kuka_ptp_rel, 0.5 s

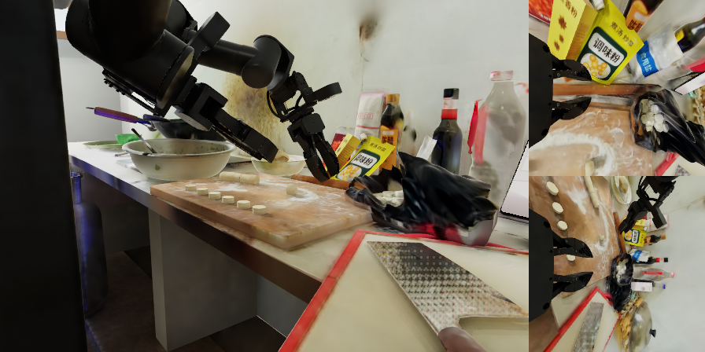R joints 21 -36 70 -108 -23 -20 -76, 160 -117 135, 81 -16 -57, -20 -98 0, 34. L joints -32 18 -56 -70 -12 34 -38, 475 30 43, 25 -39 -89, -96 -21 -17, 39. Camera -216 -619 208, 59 79 -18, 80 -60 0

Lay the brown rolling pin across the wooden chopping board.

R: GRIP(35.4)
L: PTP_REL {A1 -1.11, A2 -3.54, A3 -0.38, A4 7.69, A5 0.01, A6 -3.80, A7 2.18}
L: GRIP(0.0)
